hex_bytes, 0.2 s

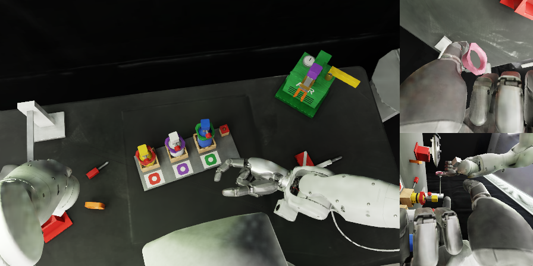R 55 855 165, -91 -1 -42, 35 -58 -74, 38, tips -54 -71 200, -51 -117 200, -27 -76 100, -7 -79 93, 14 -82 84. L -415 905 196, -4 99 16, -98 -1 -18, 43, tips -50 70 197, -49 124 198, -26 77 98, -6 78 94, 16 80 88. Camera 1028, 0 94 33, 100 0 0

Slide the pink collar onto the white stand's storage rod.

8008008008008008009328008008008008008008008008008008008008008008008047FD80280F806809FFF800800800800800800800800800800800800800800800
